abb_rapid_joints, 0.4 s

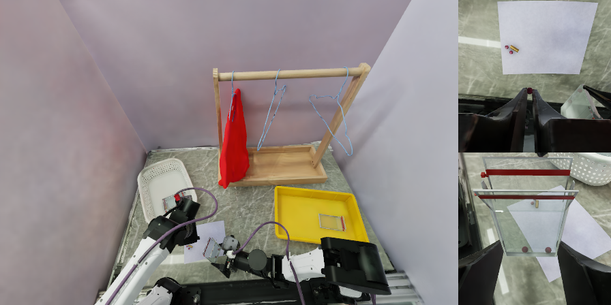R joints 77 103 35 57 8 2, 126 136 103, 36 91 -20, 93 -37 0, 66. L joints -28 60 55 -65 -12 -34, 177 228 160, 39 2 -92, 14 -99 4, 6. Camera -53 73 893, 66 -1 -75, -5 -100 -3
T_ROB_R: MoveAbsJ [76.8,103.4,35.0,57.2,8.5,1.9], vmax, fine, tool0;
T_ROB_R: g_MoveTo 65.9;
T_ROB_L: MoveAbsJ [-27.7,59.8,54.6,-64.8,-11.6,-34.2], vmax, fine, tool0;
T_ROB_L: g_MoveTo 5.6;

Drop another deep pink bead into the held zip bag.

T_ROB_R: g_MoveTo 53.6;
T_ROB_L: MoveAbsJ [-43.7,55.6,65.5,-73.4,-15.7,-28.4], vmax, fine, tool0;
T_ROB_L: g_MoveTo 0.0;
